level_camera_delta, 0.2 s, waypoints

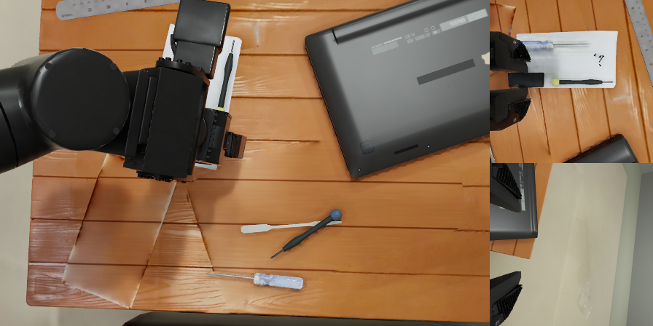R 348 653 202, -18 56 81, 97 -3 23, 82. L -104 793 104, 1 100 6, 98 0 -19, 22. Camera 836, -7 99 10, 100 7 0

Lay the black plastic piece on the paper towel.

L500508500500500500478
